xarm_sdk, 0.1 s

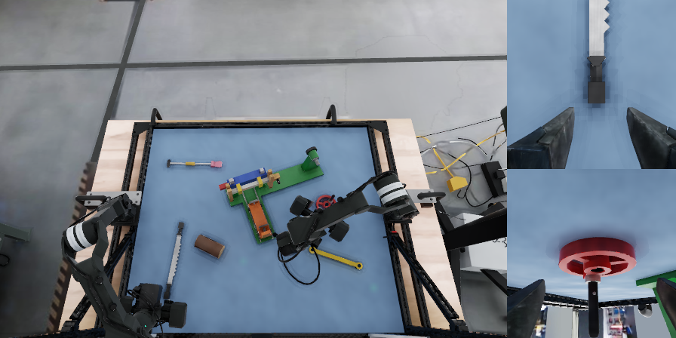R 3 -216 44, 59 -40 -71, 56 83 0, 79. L -281 294 54, 38 -5 -92, -11 -99 1, 36. Camera -301 10 1031, 42 1 -91, 0 -100 -1
right.set_servo_cartesian([3.0, -215.7, 43.9, 180.0, 45.0, 146.0])
right.set_gripper_position(846)
left.set_servo_cartesian([-281.3, 294.3, 54.0, 179.5, -22.3, -6.1])
left.set_gripper_position(387)

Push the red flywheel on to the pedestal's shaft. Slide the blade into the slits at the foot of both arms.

right.set_servo_cartesian([2.3, -215.9, 43.3, 179.9, 45.1, 145.2])
right.set_gripper_position(850)
left.set_servo_cartesian([-281.4, 294.6, 53.8, 180.0, -22.3, -5.8])
left.set_gripper_position(383)
